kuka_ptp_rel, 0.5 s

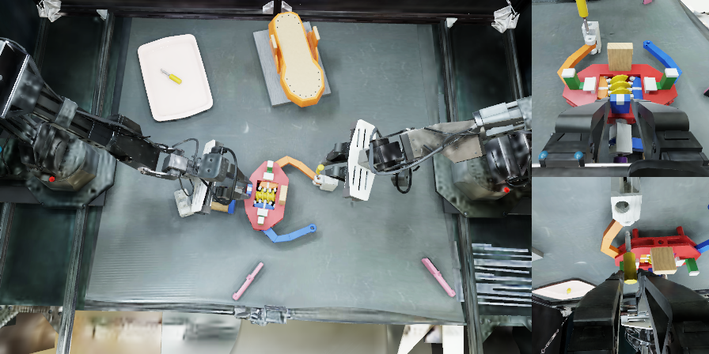R joints 9 -13 41 -17 33 -150, -24 -99 120, 8 50 -86, -99 15 0, 12. L joints -9 2 57 -3 -31 3, -60 61 65, -12 -85 -51, -99 14 0, 21. Camera -284 22 937, 28 0 -96, 2 -100 1

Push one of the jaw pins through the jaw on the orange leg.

R: PTP_REL {A1 -0.10, A2 0.04, A3 0.00, A4 0.09, A5 -0.03, A6 -0.19}
R: GRIP(0.0)
L: GRIP(0.0)
